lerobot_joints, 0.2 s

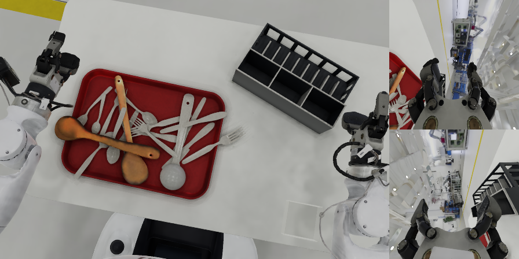R joints -99 -65 93 -103 24 1 1, 494 -335 238, 99 4 -9, -9 -1 -100, 120. L joints 103 -64 -92 -107 -27 7 1, 473 339 234, 97 -6 -22, 22 0 98, 63. Camera 227 -11 998, 16 4 -99, 22 -98 0
{"right_j1.pos": -98.8, "right_j2.pos": -65.1, "right_j3.pos": 92.8, "right_j4.pos": -102.6, "right_j5.pos": 23.6, "right_j6.pos": 0.7, "right_j7.pos": 0.6, "right_grip.pos": 100, "left_j1.pos": 102.5, "left_j2.pos": -64.3, "left_j3.pos": -91.8, "left_j4.pos": -106.5, "left_j5.pos": -27.0, "left_j6.pos": 7.2, "left_j7.pos": 1.1, "left_grip.pos": 52}

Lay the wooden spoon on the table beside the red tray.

{"right_j1.pos": -98.8, "right_j2.pos": -65.1, "right_j3.pos": 92.8, "right_j4.pos": -102.6, "right_j5.pos": 23.6, "right_j6.pos": 0.7, "right_j7.pos": 0.6, "right_grip.pos": 100, "left_j1.pos": 106.3, "left_j2.pos": -63.5, "left_j3.pos": -92.3, "left_j4.pos": -110.7, "left_j5.pos": -28.5, "left_j6.pos": 14.2, "left_j7.pos": 2.3, "left_grip.pos": 38}
